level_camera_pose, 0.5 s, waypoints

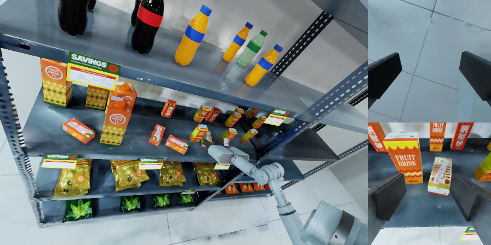R 406 540 553, -20 54 82, 97 -1 24, 65. L -355 974 -266, -16 97 18, 82 3 57, 88. Base. Head -42 52. Camera 614, 30 62 73, 90 -43 0
R601635388480554582597499524065 L411744183484597518582503557088 B500500500 E500500

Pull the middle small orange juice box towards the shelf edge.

R607637390483551584598500520065 L411744183484597518582503557087
